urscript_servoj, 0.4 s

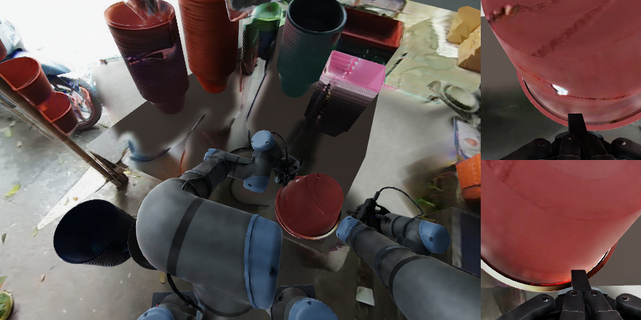R joints -127 -102 -141 -12 115 -92, 324 -473 221, 44 20 -87, 77 -58 26, 0. L joints -110 -121 -106 -36 61 107, 488 -250 220, -6 -48 -88, -78 57 -26, 0. Camera 126 -4 1070, 47 -4 -88, -4 -100 2
servoj([-2.2241, -1.7819, -2.4660, -0.2088, 2.0146, -1.6028]) # right
rq_move(255) # right
servoj([-1.9202, -2.1093, -1.8549, -0.6282, 1.0728, 1.8727]) # left
rq_move(255) # left

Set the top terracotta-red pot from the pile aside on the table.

servoj([-2.1751, -1.8278, -2.4902, -0.1202, 2.0008, -1.5512]) # right
servoj([-1.9478, -2.1362, -1.8641, -0.5785, 1.0775, 1.8411]) # left
rq_move(254) # left
